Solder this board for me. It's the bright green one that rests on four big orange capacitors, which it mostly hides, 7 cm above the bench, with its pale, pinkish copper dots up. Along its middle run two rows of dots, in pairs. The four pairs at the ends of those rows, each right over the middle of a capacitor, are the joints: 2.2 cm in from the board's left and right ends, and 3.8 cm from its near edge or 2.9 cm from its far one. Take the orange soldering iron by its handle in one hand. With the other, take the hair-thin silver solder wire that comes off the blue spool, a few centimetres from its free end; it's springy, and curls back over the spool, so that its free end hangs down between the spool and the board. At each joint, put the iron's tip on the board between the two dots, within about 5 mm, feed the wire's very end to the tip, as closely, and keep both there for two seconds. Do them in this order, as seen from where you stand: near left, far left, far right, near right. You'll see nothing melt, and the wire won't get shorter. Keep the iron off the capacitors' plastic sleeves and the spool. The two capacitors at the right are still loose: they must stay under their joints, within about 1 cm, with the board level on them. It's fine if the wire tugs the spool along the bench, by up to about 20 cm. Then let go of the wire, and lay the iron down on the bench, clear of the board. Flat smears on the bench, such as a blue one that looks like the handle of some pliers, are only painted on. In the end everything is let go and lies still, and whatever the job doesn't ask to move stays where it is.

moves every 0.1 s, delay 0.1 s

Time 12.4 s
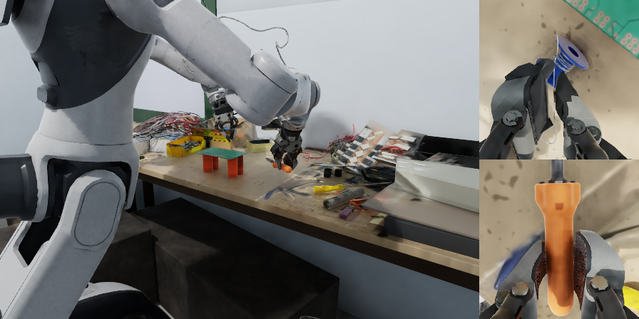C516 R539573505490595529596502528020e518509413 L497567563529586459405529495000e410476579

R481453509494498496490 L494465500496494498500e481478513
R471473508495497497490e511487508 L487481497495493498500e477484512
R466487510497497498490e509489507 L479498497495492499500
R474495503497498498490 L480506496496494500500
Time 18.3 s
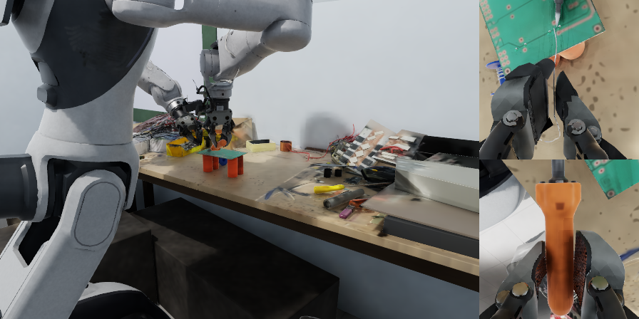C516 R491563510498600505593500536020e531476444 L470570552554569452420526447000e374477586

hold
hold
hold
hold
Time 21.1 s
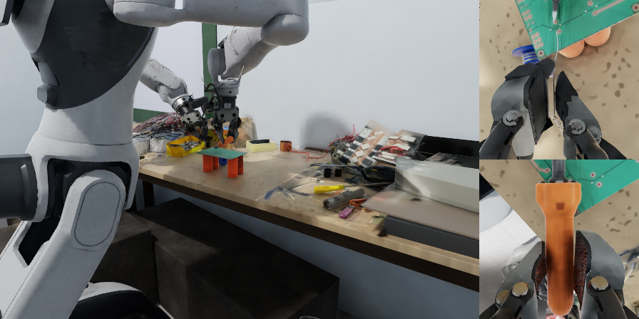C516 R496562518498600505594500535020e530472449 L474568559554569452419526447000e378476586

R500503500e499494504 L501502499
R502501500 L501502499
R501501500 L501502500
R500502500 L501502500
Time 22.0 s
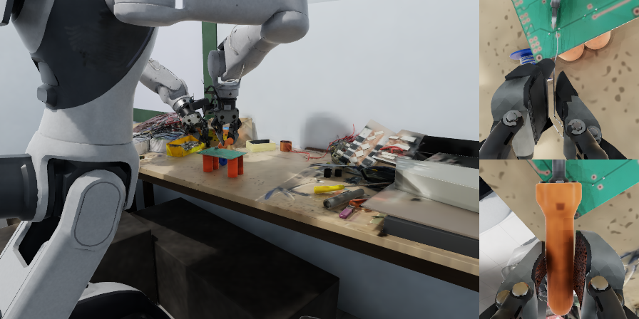C516 R496563518498600505594500535020e530471450 L475569559554569452419526447000e379477586

hold
hold
hold
hold
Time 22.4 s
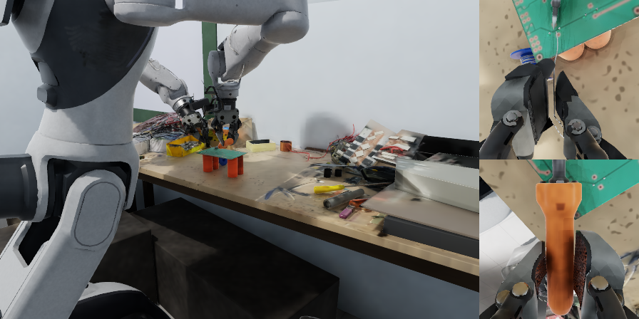C516 R496563518498600505594500535020e530471450 L475569559554569452419526447000e379477586

hold
hold
hold
hold
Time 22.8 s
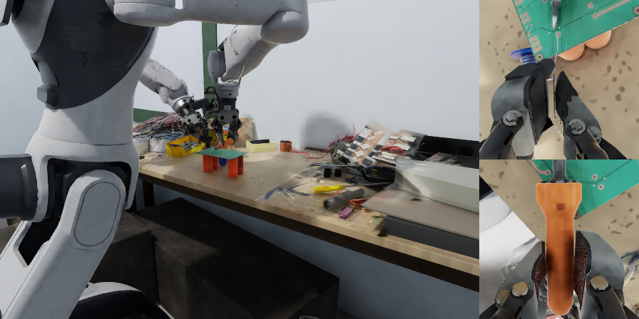C516 R496563518498600505594500535020e530471450 L475569559554569452419526447000e379477586

hold
hold
hold
hold
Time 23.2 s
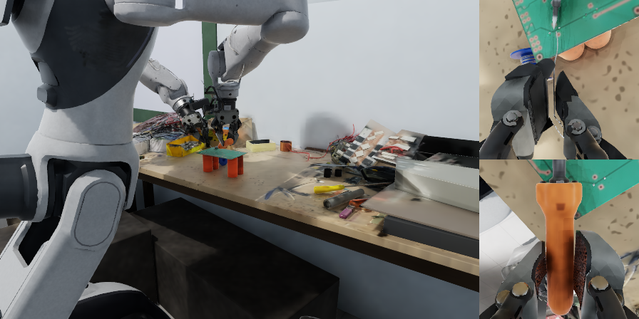C516 R496563518498600505594500535020e530471450 L475569559554569452419526447000e379477586

hold
hold
hold
hold
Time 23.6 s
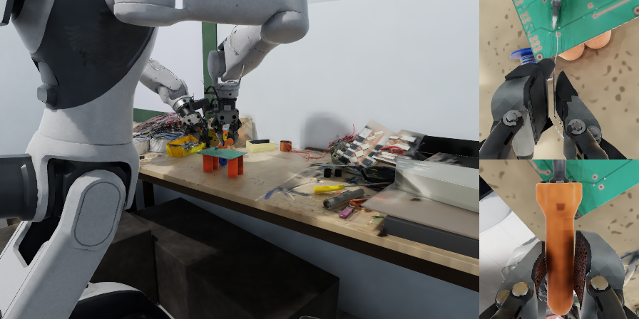C516 R496563518498600505593500535020e530471450 L475569559554569452419526447000e379477586

hold
hold
hold
hold
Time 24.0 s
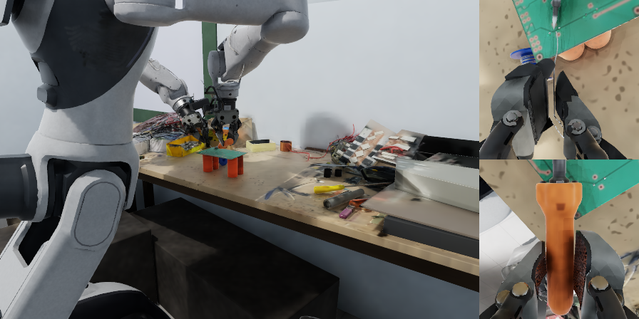C516 R496563518498600505593500535020e530471450 L475569559554569452419526447000e379477586

hold
R507494495 L506495498
R514489489 L512491496
R523492485 L520491490
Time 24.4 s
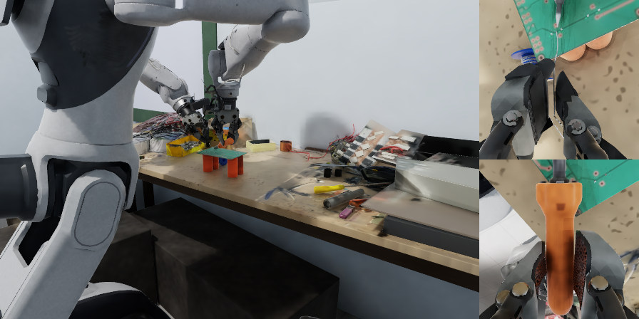C516 R498561516498600505593500536020e531471447 L477568558554570453420526446000e380477586

R525497484 L522496485
R525500483 L523499483
R525500484 L522500484
R525500484 L522500484
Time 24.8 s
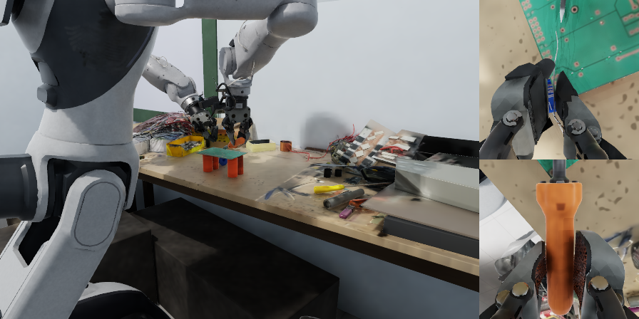C516 R506561510498600504593500536020e533469440 L485567553554570453420526447000e386478586

R522500485 L520499486
R515500490 L513499490
R513501492 L510501492e506508497
R512501493 L510502493e506509496
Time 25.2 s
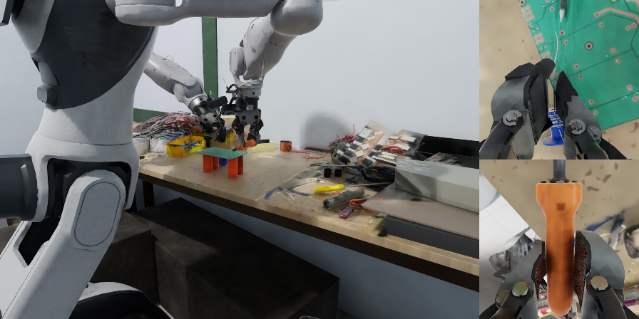C516 R513562505498600504593500536020e534468432 L492567548554570453420526447000e392480584

R512501493 L509502492
R510501495 L507501493
R509501496 L506501494
R506500497 L504501497
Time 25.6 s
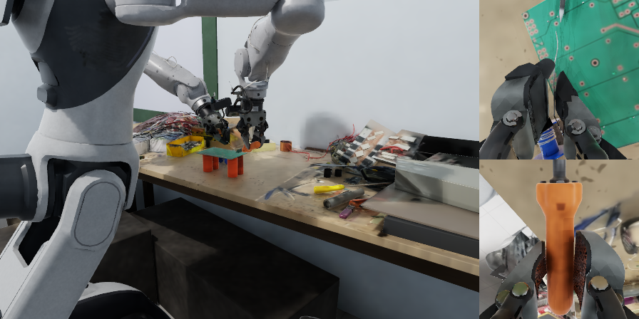C516 R516562503498600504593500536020e534468430 L495568546554569452420526447000e394482583

R504501499 L502501498
R502502500 L502502498
R502503500 L502502497
R501503499 L501502498
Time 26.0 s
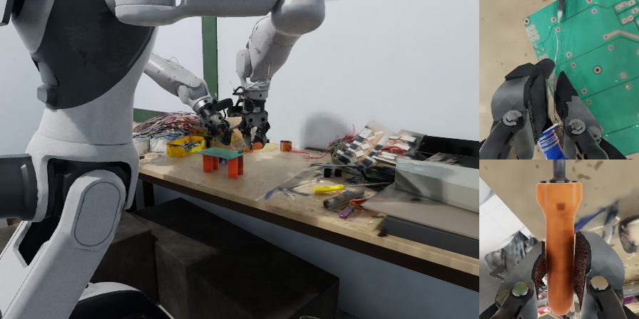C516 R518563502498600505593500536020e534468429 L496569545554569452420526447000e395483583

R501502500 L501501498
R501502500 L501502498
R501502500 L501502498
R500502500 L501502498
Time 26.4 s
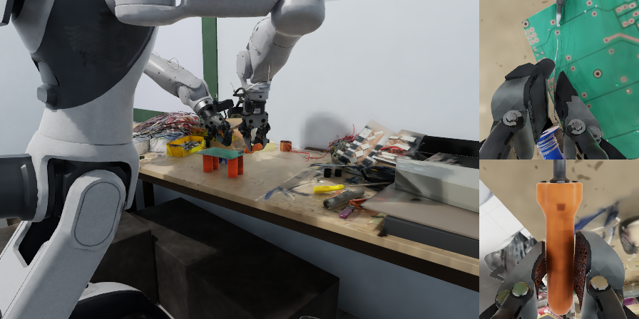C516 R518564502498600505593500536020e534468429 L497569544554569452420526447000e396483582

hold
hold
hold
hold
hold
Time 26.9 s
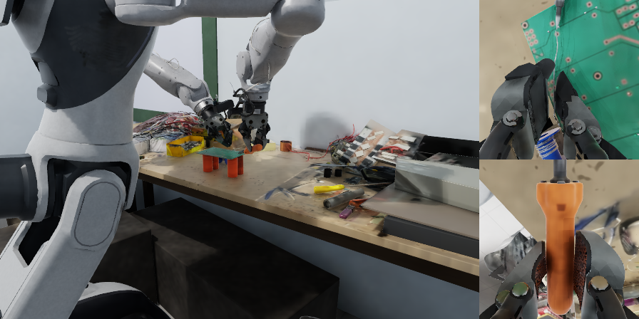C516 R518564502498600505593500536020e534469429 L497570544554569452420526447000e396484582

hold
hold
hold
hold
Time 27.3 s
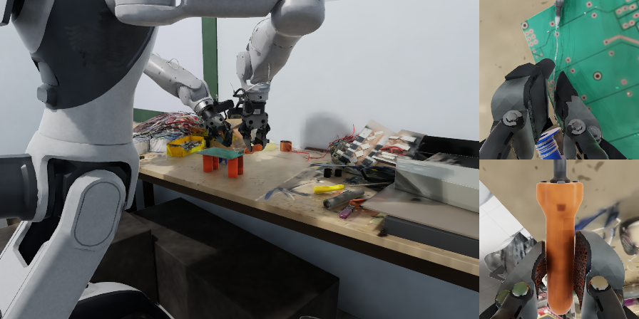C516 R518564502498600505593500536020e534469429 L497570544554569452420526447000e396484582

hold
hold
hold
hold
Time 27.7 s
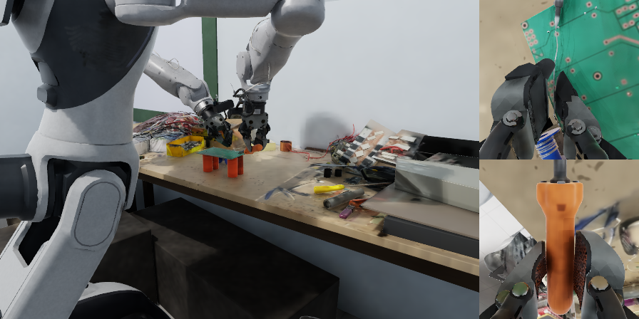C516 R518564502498600505593500535020e534469429 L497570544554569452420526447000e396484582

hold
hold
hold
hold
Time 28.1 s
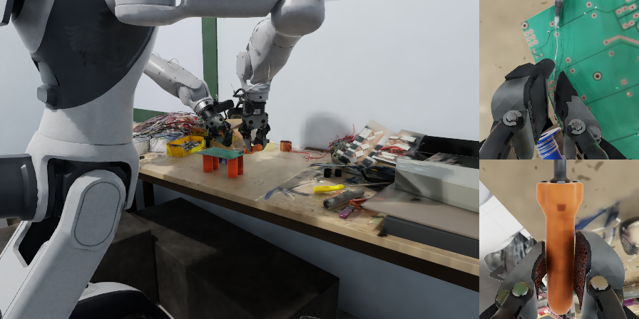C516 R518564502498600505593500535020e534469429 L497570544554569452420526447000e396484582

hold
hold
hold
hold
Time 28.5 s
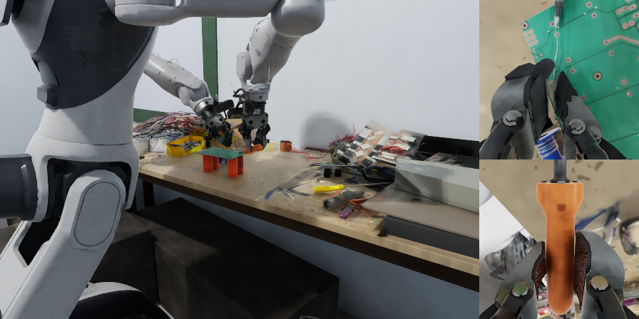C516 R518564502498600505593500535020e534469429 L497570544554569452420526447000e396484582

hold
hold
hold
hold
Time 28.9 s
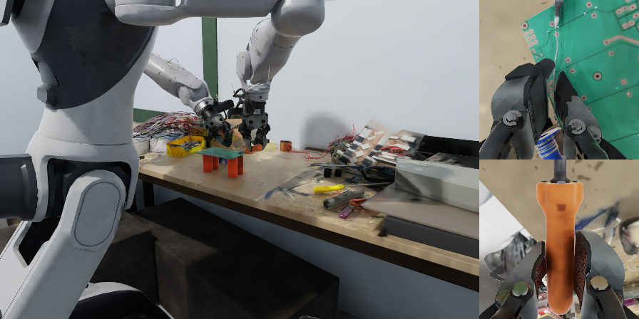C516 R518564502498600505593500535020e534469429 L497570544554569452420526447000e396484582

hold
R498495496 L495495502
R496489493 L490491504
R494492489 L489493498
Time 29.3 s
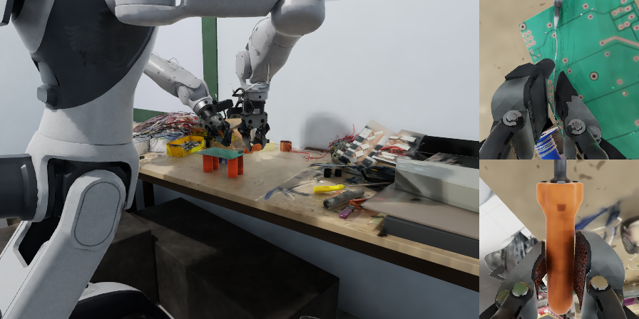C516 R517562501498600504593500536020e534468428 L495568544554569452419526447000e395483583

R493497488 L490497491
R495500490 L493499491
R496501492 L494502493
R497502492 L496502493
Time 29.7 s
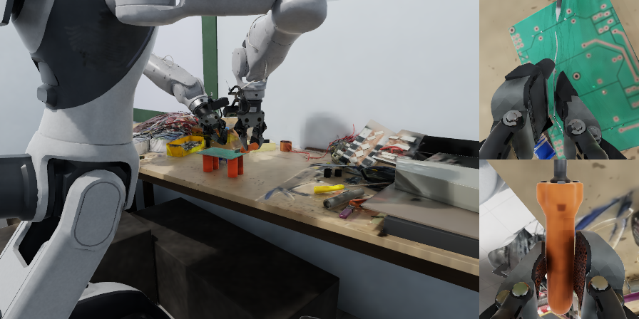C516 R514562497498600505593500536020e534468425 L493567541554569453420527447000e392482584

R496502492 L495503492
R496502493 L496502495
R498503496 L498503497
R499504498 L500503498
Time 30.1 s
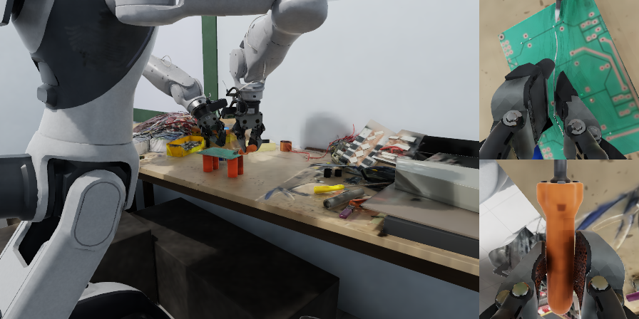C516 R513563495498600505593500536020e534468423 L492568538554569452420526447000e392483584

R500503499 L501502499
R500502500 L501502499
R500502500 L501503499
L501503499
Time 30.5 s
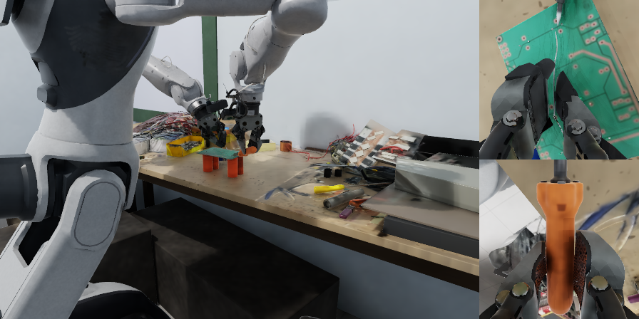C516 R513564495498600505594500535020e534468423 L492569537554569452420526447000e392483583

R500502500 L501502499
R500502500 L501502499
hold
hold
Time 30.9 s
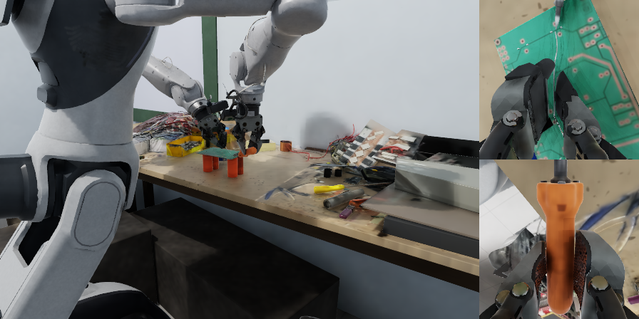C516 R513564495498600505594500535020e534469423 L492569537554569452419526447000e393484583

hold
hold
hold
hold
hold
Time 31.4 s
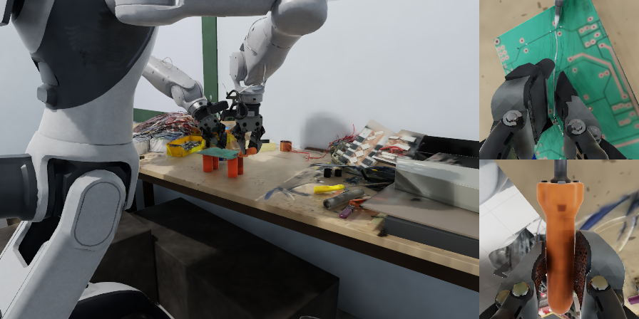C516 R513565495498600505594500535020e534469423 L492570537554569452419526447000e393484583

hold
hold
hold
hold
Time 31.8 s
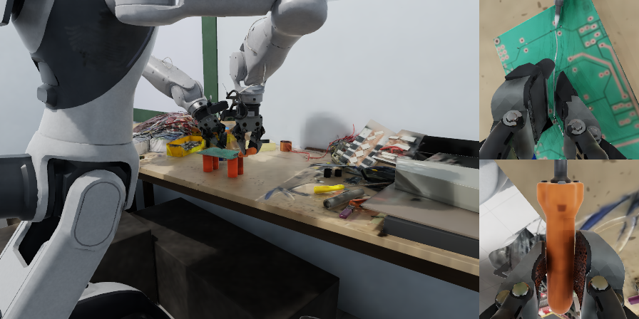C516 R513565495498600505594500535020e534469423 L492570537554569452420526447000e393484583

hold
hold
hold
hold
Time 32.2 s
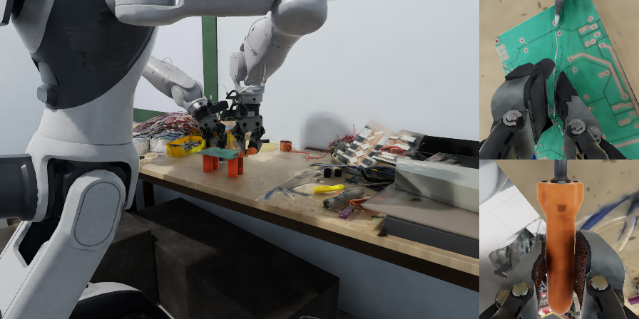C516 R513565495498600505594500535020e534469423 L492570537554569452420526447000e393484583

hold
hold
hold
hold
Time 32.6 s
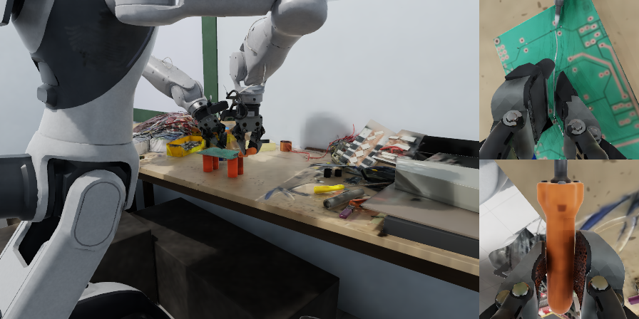C516 R513565495498600505594500535020e534469423 L492570537554569452420526447000e393484583

hold
hold
hold
hold
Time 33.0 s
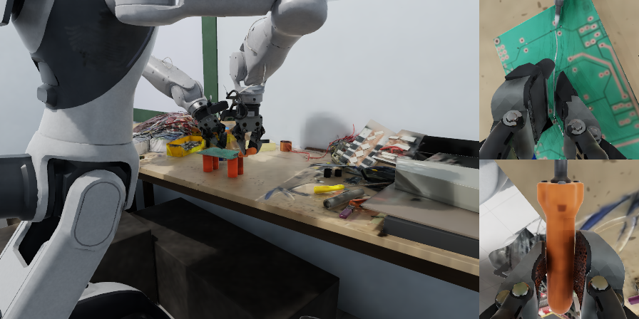C516 R513565495498600505593500535020e534469423 L492570537554569452420526447000e393484583

hold
hold
hold
R508494495503502501490 L500491512502503501500
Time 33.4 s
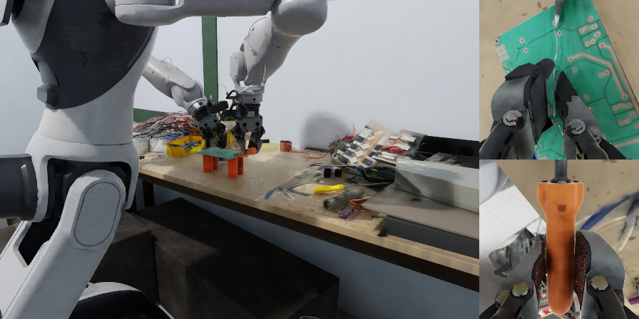C516 R513565495498600505593500535020e534468421 L492570537554569452420526447000e393483583

R515488491506503501490 L500482524504506501500
R517488490505503501490 L504480526505505499500
R521500489508504502490 L507488528507507500500
R527510487512505503490 L509494532508511501500
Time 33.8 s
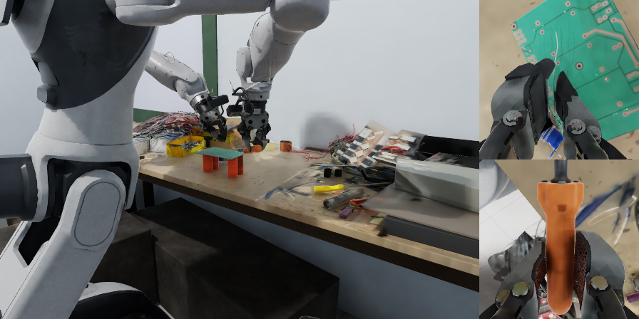C516 R519562492496599515594499534020e532468412 L492565545547574452414527457000e395479584

R522512485508505503490 L511495527507508500500
R521515486507505503490 L510496525507508501500
R524519488509505503490 L509497526508511501500
R524520485507506502490 L511496527507509500500
